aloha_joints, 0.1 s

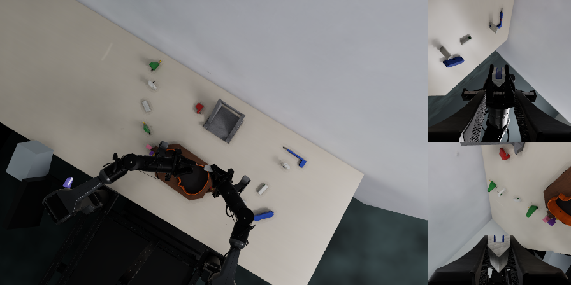R joints 6 94 -65 77 51 26, 380 -85 255, 39 83 -40, -71 0 -70, 20. L joints -25 91 -68 -76 38 -41, 347 -6 291, 39 -83 -40, 72 1 69, 34. Camera 399 -84 1314, 7 5 -100, 50 -86 -1
[-0.441, 1.593, -1.186, -1.334, 0.670, -0.720, 0.34, 0.112, 1.632, -1.129, 1.349, 0.896, 0.452, 0.20]

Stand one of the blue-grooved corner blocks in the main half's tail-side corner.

[-0.444, 1.604, -1.188, -1.327, 0.647, -0.703, 0.34, 0.125, 1.653, -1.149, 1.359, 0.885, 0.458, 0.00]
